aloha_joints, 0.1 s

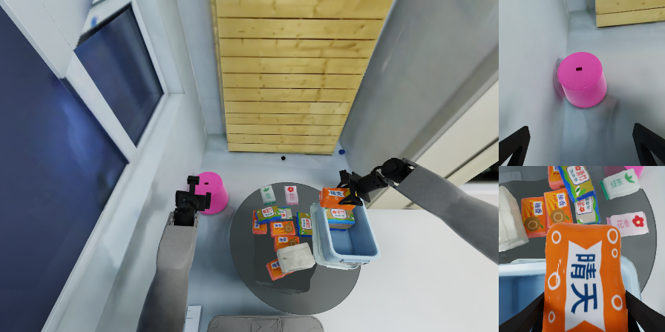R joints -29 -58 48 88 -12 -15 61, 549 -284 261, 7 54 -84, 99 -12 0, 60. L joints -6 8 1 -97 -1 39 1, 590 297 202, 78 9 -62, -1 -99 -15, 89. Torso joints -429. Base. Camera 157 60 943, 62 1 -78, 1 -100 -1
[-0.112, 0.145, 0.016, -1.687, -0.018, 0.688, 0.012, 0.99, -0.501, -1.010, 0.837, 1.541, -0.205, -0.268, 1.066, 0.67, -0.429, 0.000, 0.000, 0.000]

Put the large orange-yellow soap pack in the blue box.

[-0.112, 0.145, 0.016, -1.687, -0.018, 0.688, 0.012, 0.99, -0.493, -1.072, 0.844, 1.498, -0.184, -0.163, 1.118, 0.45, -0.429, 0.000, 0.000, -0.002]
